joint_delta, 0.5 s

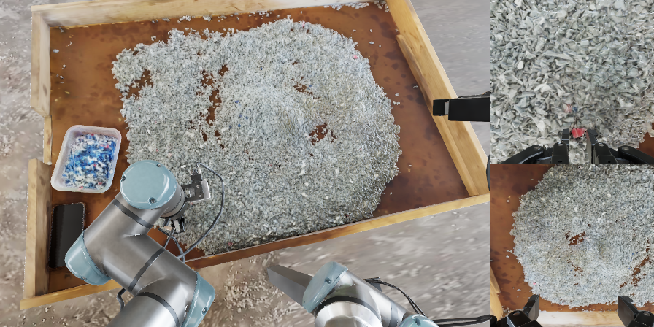R joints 45 -126 110 -96 -69 -41, 382 -367 424, 50 0 -87, 0 100 0, 88. L joints 43 -86 134 -138 -90 -139, 365 113 33, 0 0 -100, -100 -5 0, 22. Camera 252 19 730, 28 -14 -95, -20 -98 9

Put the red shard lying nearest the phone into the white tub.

L500504502494500501501
